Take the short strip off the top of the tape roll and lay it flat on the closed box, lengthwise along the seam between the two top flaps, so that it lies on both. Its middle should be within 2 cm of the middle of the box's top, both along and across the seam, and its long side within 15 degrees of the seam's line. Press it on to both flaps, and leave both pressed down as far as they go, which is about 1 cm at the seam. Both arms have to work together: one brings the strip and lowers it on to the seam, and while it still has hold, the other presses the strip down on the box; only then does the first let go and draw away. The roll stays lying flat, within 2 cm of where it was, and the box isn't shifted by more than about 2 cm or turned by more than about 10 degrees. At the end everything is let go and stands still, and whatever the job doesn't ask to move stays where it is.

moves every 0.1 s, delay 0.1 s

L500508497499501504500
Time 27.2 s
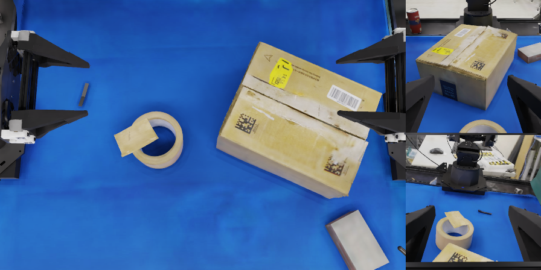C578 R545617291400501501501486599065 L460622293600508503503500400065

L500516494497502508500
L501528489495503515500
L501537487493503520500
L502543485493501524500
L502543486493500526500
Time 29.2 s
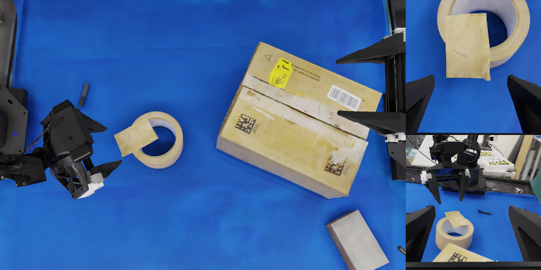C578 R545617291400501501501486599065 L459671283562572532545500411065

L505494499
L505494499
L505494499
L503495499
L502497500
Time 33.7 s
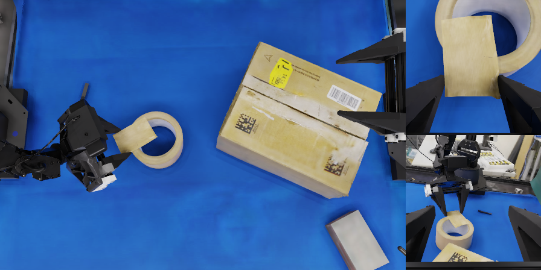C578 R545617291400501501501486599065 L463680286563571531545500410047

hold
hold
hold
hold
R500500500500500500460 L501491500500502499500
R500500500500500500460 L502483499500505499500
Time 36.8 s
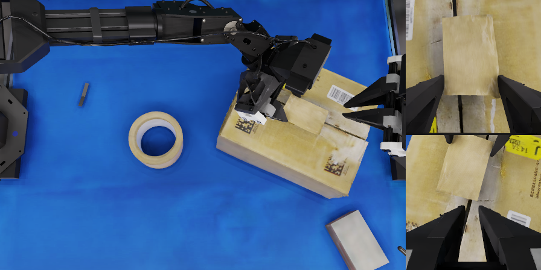C578 R559648292430571513520501598011 L541656296559573466451499413047

R499498499 L505485499500499496500
L505485498500499496500
L504487497500499497500
L503488498
L501490498
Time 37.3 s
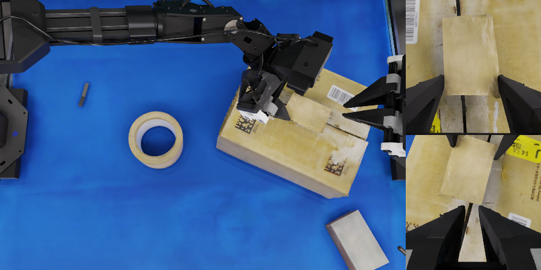C578 R559647292430570513519500598011 L542655297561572466452500412047

L500492497
L500493497
L500495497
L500498498
L500499498
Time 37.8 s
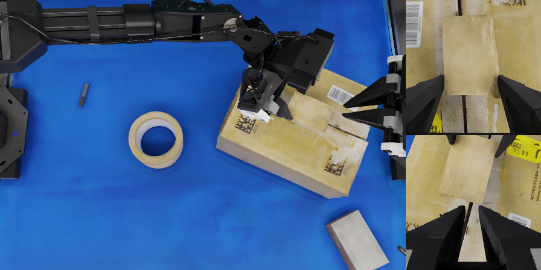C578 R559647292430570513519500598011 L542653297562571467452501412047

hold
hold
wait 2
R495501502 L501505503
R490503503 L502510506
R483509506 L502518508
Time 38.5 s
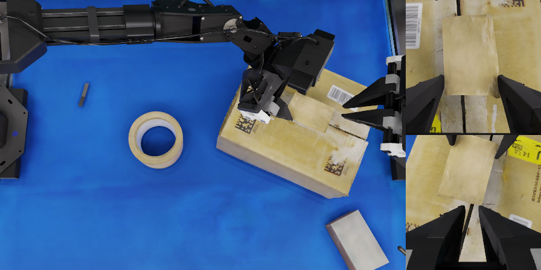C578 R558647292430570513518500598011 L542652296562571467452501412047

R478512507 L501528510
R478518507499500500500 L500531510499498502500
R480521506 L497533508498498503500
R487522505 L496528508499498504500
R494524504 L496523506499499504500
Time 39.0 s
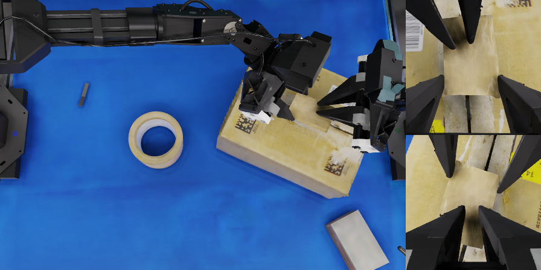C578 R548653295429569512518500598011 L543656297564569467452503412047

R499522502 L497520506499499504500
R503521502 L497516506499499503500
R505519501 L498516505
R507519502 L498517506
R509520502 L498516506
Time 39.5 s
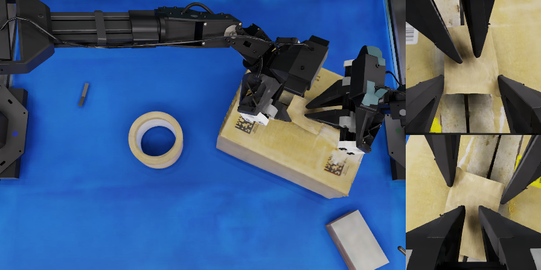C578 R546658295428569512517501599011 L543659297563570466452501412047

R510520502 L498515506
R512521502 L498513506
R515523503500500496500 L499511505
R514521503500500496500 L499508505
R513518502500501495500 L499507504
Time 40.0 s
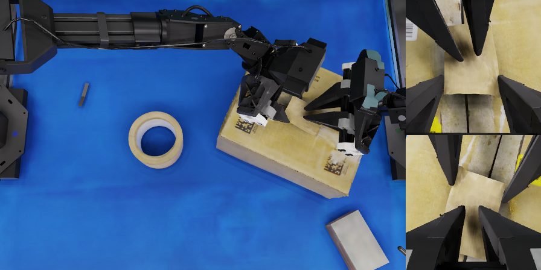C578 R547660295426566511515501599011 L543662297563570466452501412047

R513518502500502495500 L499506504
R513517502500502494500 L499506504
R513516502500501494500 L499506503
R513516502500501495500 L499504503
R511515502499502496500 L500503504
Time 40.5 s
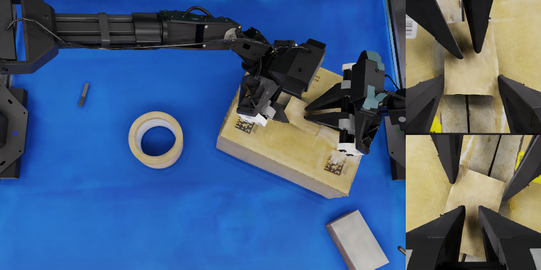C578 R547661295427567511516501599011 L543662298563570466452501412047

R511515503500502495500 L500502503
R511515502500501495500 L499502503
R509512501500501496500
R509512501500501496500 L500499502
R510513501500501496500
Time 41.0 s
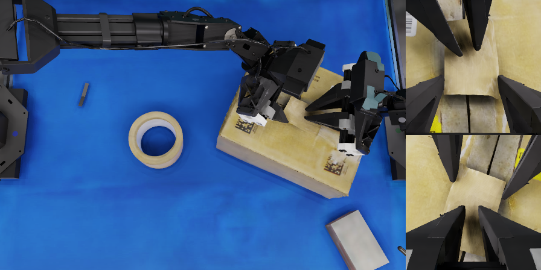C578 R547662295427567511516501599011 L543663298562571466452500412047

R509512501500501496500
R509512501499501496500 L500499502
R509512502499501496500
R509512501499502496500
R509512502499502496500 L500499502
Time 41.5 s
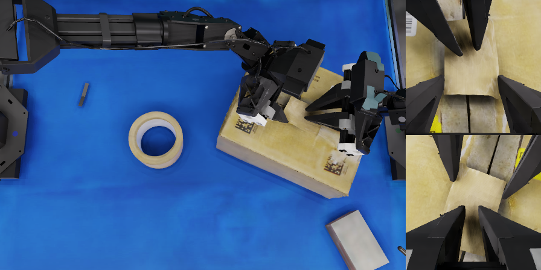C578 R547662295427567511516501599011 L543663298562571466452500412047

R509512502500502496500 L500499502
R509512502500501496500
R509512502500501496500 L500499501501500500519
R509512502500501496500 L500498501500500500519
R508510502500501497500 L500498500500500500512
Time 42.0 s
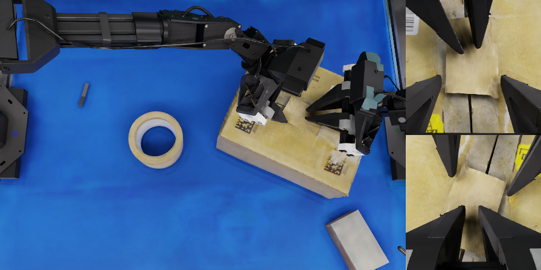C578 R548662295428568511516501599011 L542663300563571467453500412063

R507509502500501497500 L500500493
R507509501500501497500 L501500491
R507509502500501497500 L501500492
R507509501500501497500 L501499492
R507509501500501497500 L500499493
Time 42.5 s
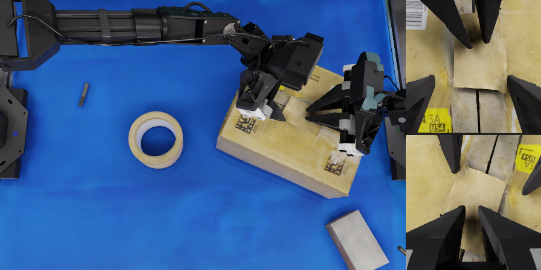C578 R548662295428568511516501599011 L542663301563571468454500411064

R507509502500501497500 L500500494
R507509501500501497500 L500493494
R507508502500501497500 L499487494
R503502501500501497500 L490472498
R499496501500501497500 L482458504
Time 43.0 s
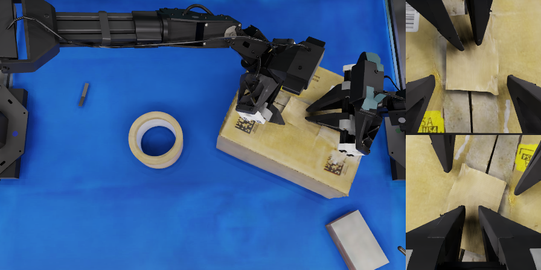C578 R548662295428568511516500599011 L541661298561572466452500412064

R500491501 L474459510
R501486501 L470471514
R509471499 L474485516
R515457496498501502500 L480492515
R521457494498501503500 L488497512
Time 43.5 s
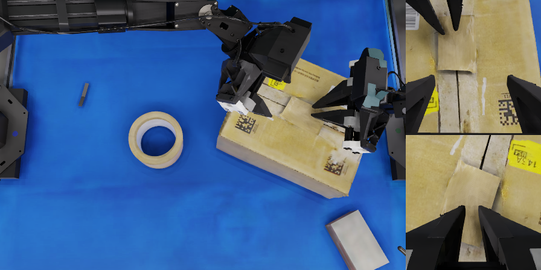C578 R552656296432572513517498598011 L532648299562571466452501413064

R524464493498500503500 L493499509
R519475494 L496501508
R513482496 L497501508
R505488497 L497501508
R501491499 L497501508
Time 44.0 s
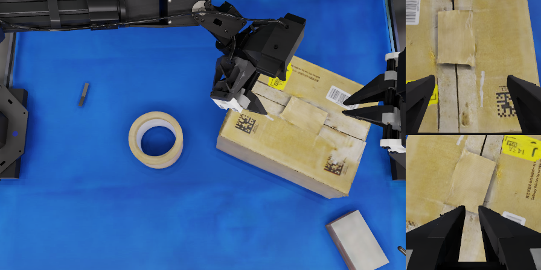C578 R560648293432572512517499599011 L531648299562571466452501413064

R498493500 L498501508
R497493500 L499501505
R497494500 L500500503
R497493500
R497494500
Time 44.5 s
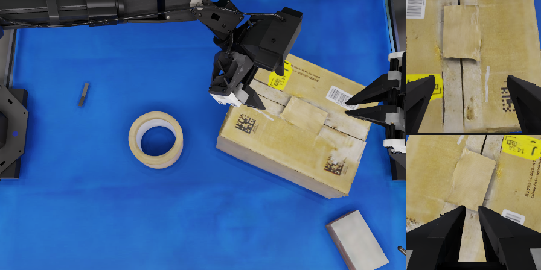C578 R560647293431571512517500599011 L530648301562571467453500412064

R498496500
R499498500
hold
hold
hold
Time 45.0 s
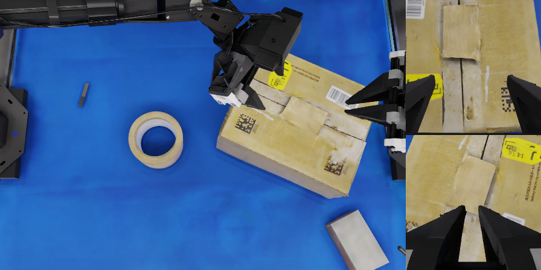C578 R560646293430571512517500599011 L530648301562571467453500412064

hold
hold
hold
hold
hold
